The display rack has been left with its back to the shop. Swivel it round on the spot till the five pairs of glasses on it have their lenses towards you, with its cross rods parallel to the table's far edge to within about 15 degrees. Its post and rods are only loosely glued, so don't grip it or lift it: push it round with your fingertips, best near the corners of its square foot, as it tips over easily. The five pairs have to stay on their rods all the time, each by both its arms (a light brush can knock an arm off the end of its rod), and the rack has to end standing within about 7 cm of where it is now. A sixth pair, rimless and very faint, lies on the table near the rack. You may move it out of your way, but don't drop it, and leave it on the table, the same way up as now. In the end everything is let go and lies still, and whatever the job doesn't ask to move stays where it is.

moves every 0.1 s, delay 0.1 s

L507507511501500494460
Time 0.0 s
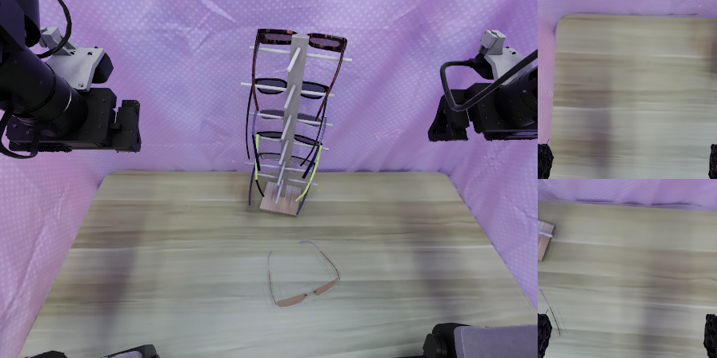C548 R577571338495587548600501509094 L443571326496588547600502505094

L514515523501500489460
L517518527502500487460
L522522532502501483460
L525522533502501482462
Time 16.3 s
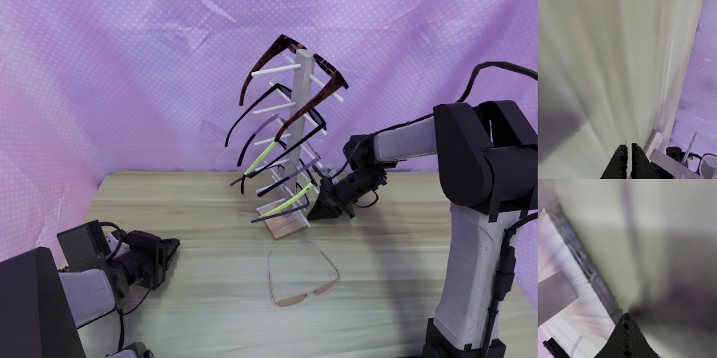C548 R529647349435574487576564486000 L455638326536556575508418557006

R495500483493500497500
R496500484493500497500
R497500487494499497500
R498500488495499497500
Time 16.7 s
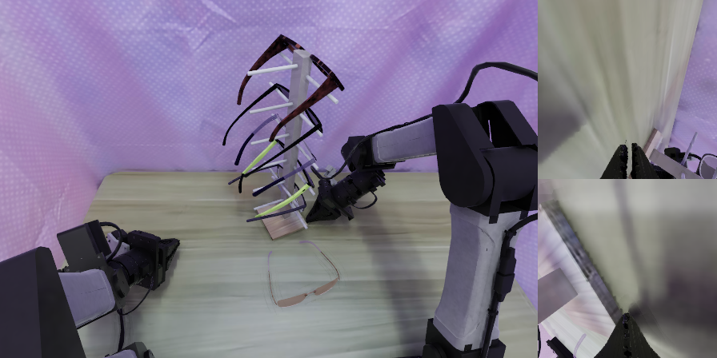C548 R528647348435574485576563483000 L455638326536556575508418557006

R499500489495499497500
R499500489496499497500
R499500489496499497500
R500500489496499498500
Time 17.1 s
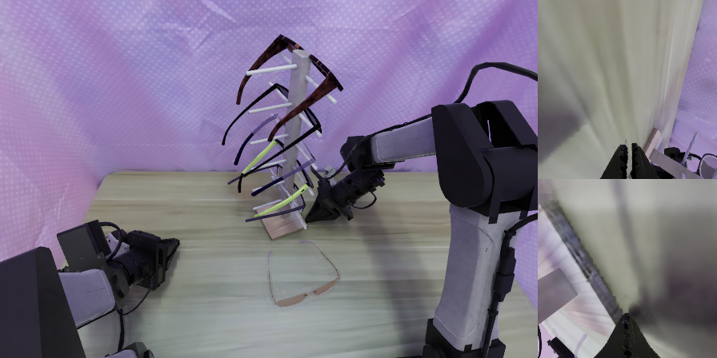C548 R527647347435574485576563483000 L455638326536556575508418557006

R501500491496499498500
R502500493497499499500
R502500496
R501500498
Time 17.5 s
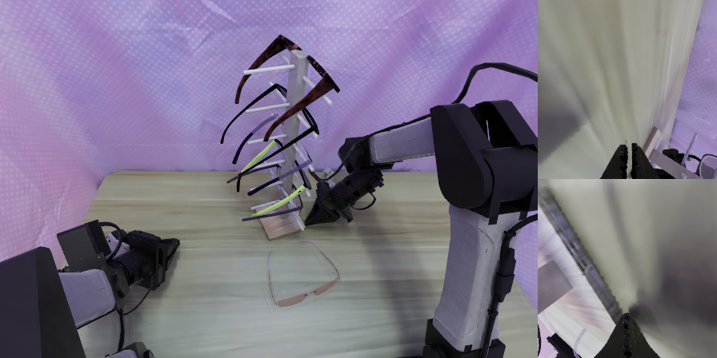C548 R527647345436575482577561482000 L455638326536556575508418557006

hold
hold
hold
hold
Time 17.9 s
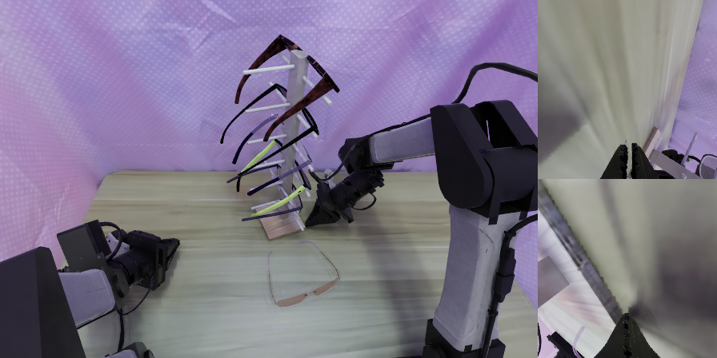C548 R527647344436575481577561481000 L455638326536556575508418557006

hold
R497504504501503498500
R493508507501506496500
R484507503500509495500
R476507500499510495500
R473506497497512495500
R474505498497513496500
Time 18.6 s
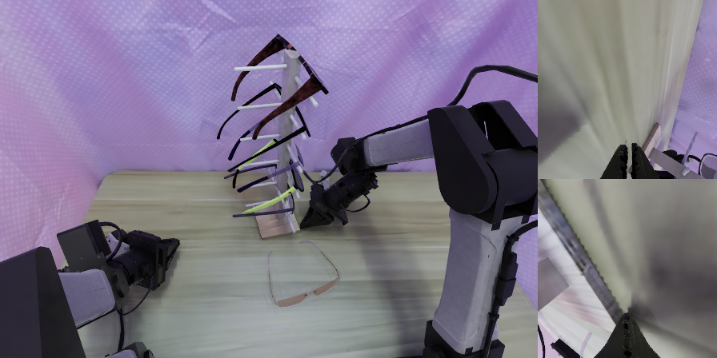C548 R522647342439577482579557476000 L455638326536556575508418557006

R477504500497515497500
R477503501497516498500
R475503503498516499500
R474502505499517500500
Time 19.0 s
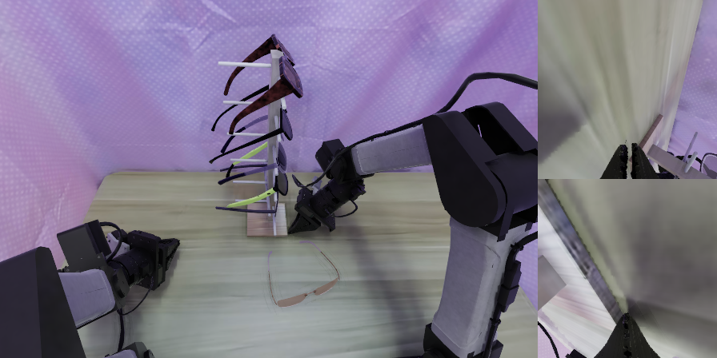C548 R515647339440578484578552465000 L455638326536556575508418557006

R473501507501517501500
R472500509502518502500
R471499512503518504500
R470498515504519505500
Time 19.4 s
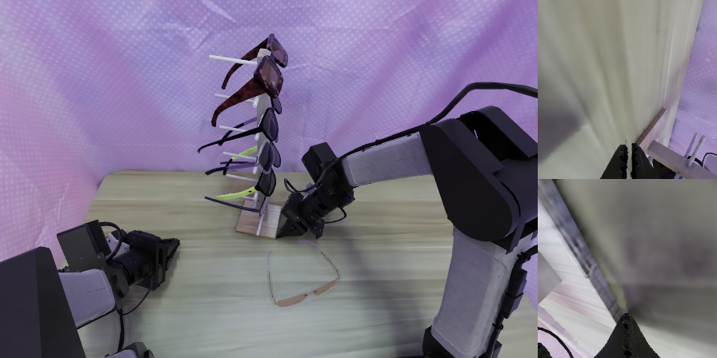C548 R508647336439579489573550454000 L455638326536556575508418557006

R471496517506519506500
R470495517507519506500
R471495518508519506500
R471494519509519506500
